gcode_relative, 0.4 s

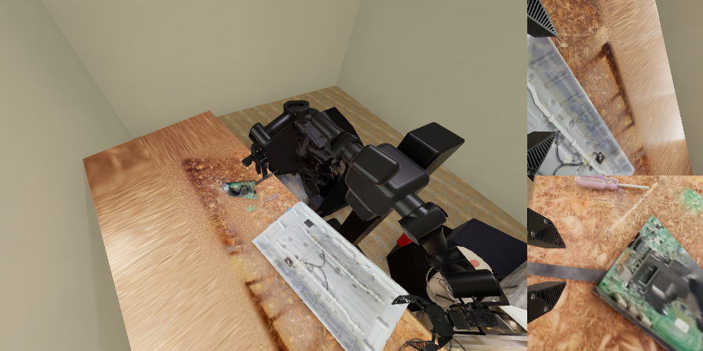R 338 -505 73, -3 13 -99, 31 -94 -13, 41. L 261 443 254, 74 -32 -60, -39 -92 2, 103. Camera 699 270 1139, -27 -56 -78, -90 43 0

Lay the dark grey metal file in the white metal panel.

T1 G91 G1 X-1.9 Y0.7 Z-11.9 A-4.6 B-2.8 C-4.5 S40.2
